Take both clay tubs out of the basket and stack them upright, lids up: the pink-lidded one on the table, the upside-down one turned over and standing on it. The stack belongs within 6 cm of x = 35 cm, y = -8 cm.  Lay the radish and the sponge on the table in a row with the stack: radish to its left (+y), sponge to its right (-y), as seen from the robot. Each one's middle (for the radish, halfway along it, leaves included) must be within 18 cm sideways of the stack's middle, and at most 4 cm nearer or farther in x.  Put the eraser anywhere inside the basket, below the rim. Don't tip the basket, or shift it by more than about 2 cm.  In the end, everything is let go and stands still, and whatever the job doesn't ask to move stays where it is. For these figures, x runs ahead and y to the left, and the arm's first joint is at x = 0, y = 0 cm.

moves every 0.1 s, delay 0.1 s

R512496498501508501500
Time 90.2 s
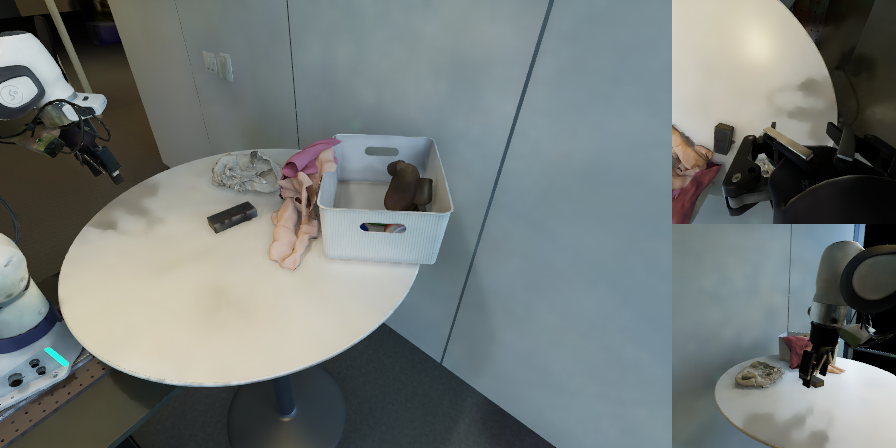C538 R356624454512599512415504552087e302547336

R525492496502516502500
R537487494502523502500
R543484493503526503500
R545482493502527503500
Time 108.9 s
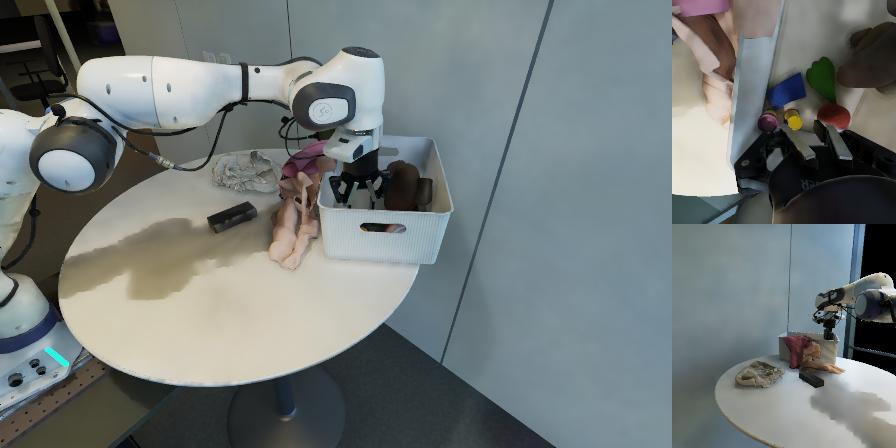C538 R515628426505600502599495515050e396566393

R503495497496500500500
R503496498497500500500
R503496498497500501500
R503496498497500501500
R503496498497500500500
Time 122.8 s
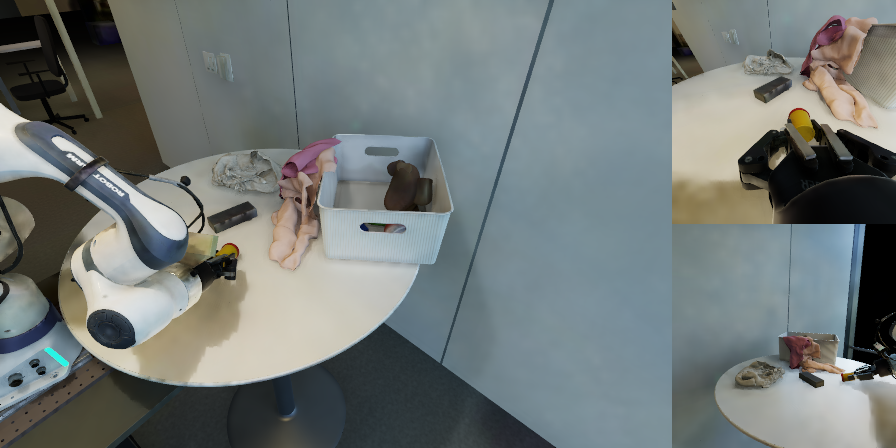C538 R436647409517543589598502480037e345532372

R508500499
R504500500
hold
hold
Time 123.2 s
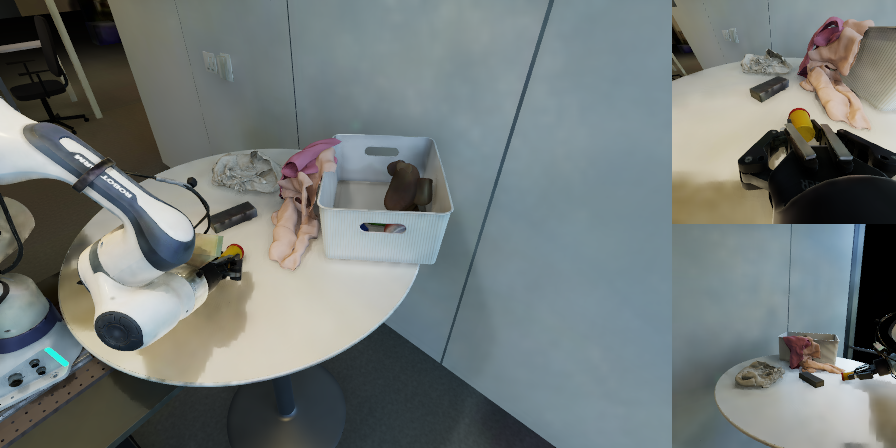C538 R439647409517543589598500481037e347532372

hold
R498499501
R498499501
R498499501
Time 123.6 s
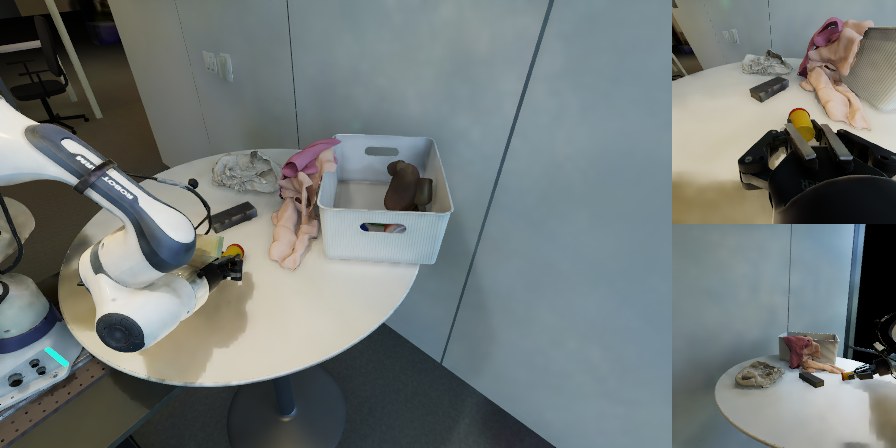C538 R439647409517542589598500481037e348532372

R498499501
R498499501
R498499501
R498499501
R498499501
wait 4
R499499499500501500521
R499499499500501500521
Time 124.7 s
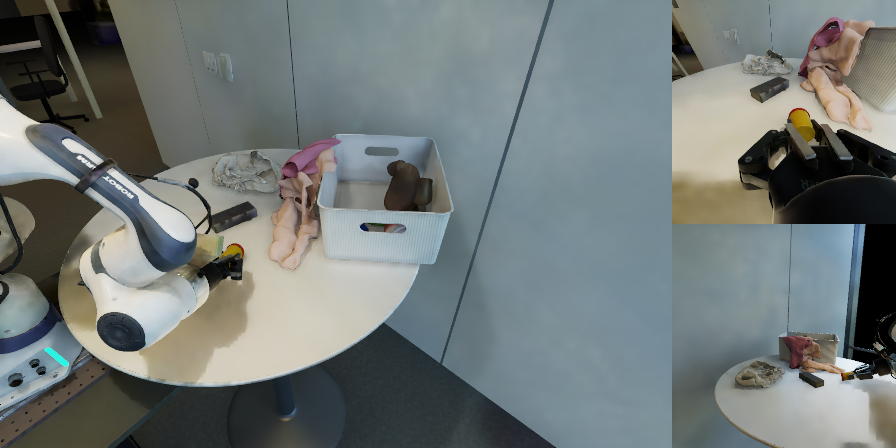C538 R438647409517542589598500481037e348532372

R499499499500501500521
R499499499499501500514
R499499500499501500505
hold
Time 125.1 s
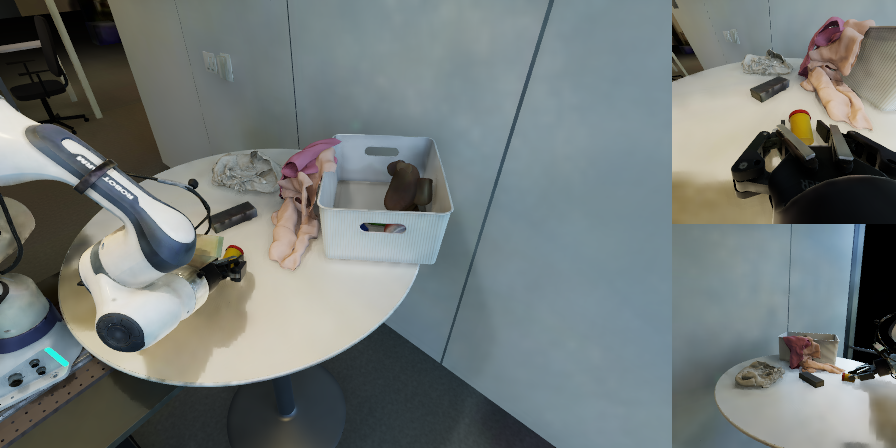C538 R438647409517542589598501481058e348532372

hold
hold
hold
hold
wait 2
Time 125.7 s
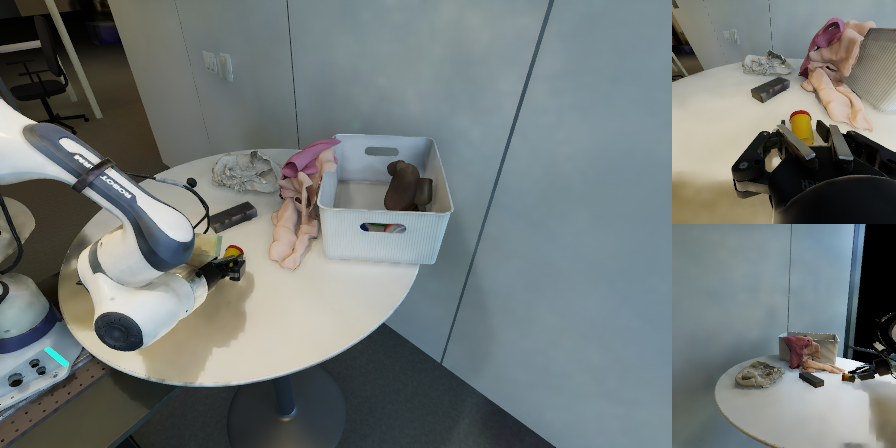C538 R438647409517542589598500481058e347532372

R501478495
R500456492
R504438492497501503500
R507426493495501504500
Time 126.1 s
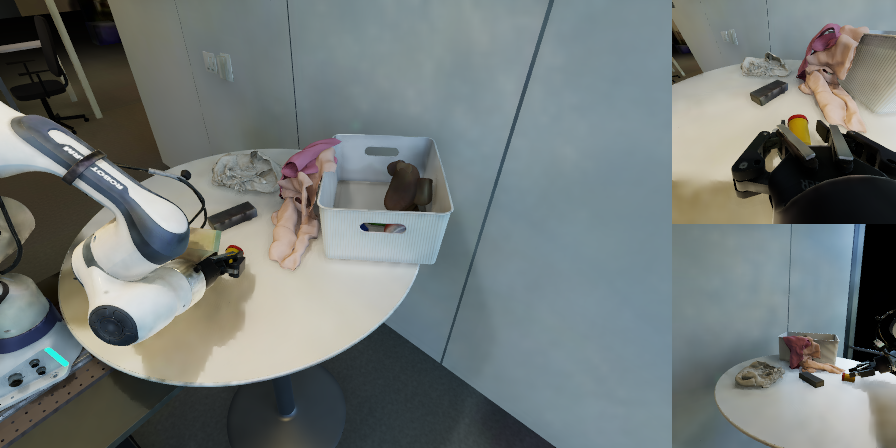C538 R439642408519543588598501479058e342532373

R516424501490503508500
R524428509486504512500
R532437515482505515500
R540446518480507516500
